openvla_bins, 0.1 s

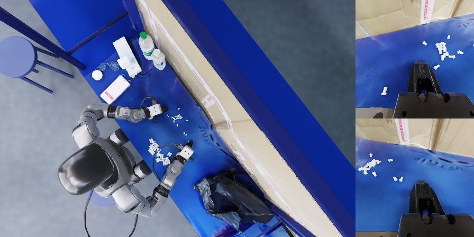R 70 124 985, 50 -69 52, 82 57 -2, 0. L -61 -48 996, 83 -22 52, 28 96 -5, 0. Camera 1003, 0 -5 -100

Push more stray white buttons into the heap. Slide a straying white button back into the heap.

128 128 128 128 128 128 0 125 126 129 128 128 124 0
